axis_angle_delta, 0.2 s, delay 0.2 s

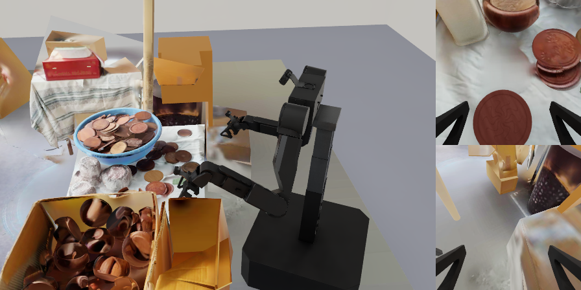R 603 -285 -116, 83 -12 -54, -4 -99 15, 99. L 506 518 52, 64 27 -72, 39 -92 0, 98. Base. Camera -148 1713 1229, 31 -77 -56, -93 -37 0

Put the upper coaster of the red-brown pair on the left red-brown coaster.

right position: 0.0 0.0 0.0; rotation: -0.05 -0.99 0.15 0.1
left position: 9.9 -3.5 1.5; rotation: 0.04 -0.10 -0.99 14.7; gripper: 10.0
